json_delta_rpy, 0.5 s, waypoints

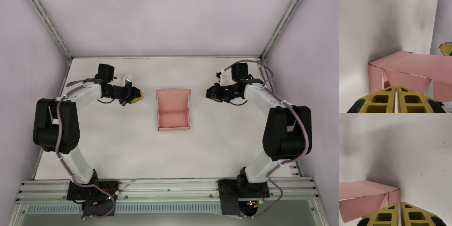R 389 -184 119, 34 61 -72, 10 -78 -62, 0. L 382 119 125, 16 -82 -55, 4 -55 83, 0. Camera -112 -3 852, 49 -1 -87, -1 -100 0

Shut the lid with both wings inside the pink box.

{"right": {"position": {"x": 24.0, "y": 32.6, "z": -12.4}, "rotation": {"roll": 21.5, "pitch": 15.0, "yaw": 18.1}}, "left": {"position": {"x": 21.9, "y": -31.5, "z": -13.5}, "rotation": {"roll": -4.3, "pitch": 4.2, "yaw": -8.7}}}
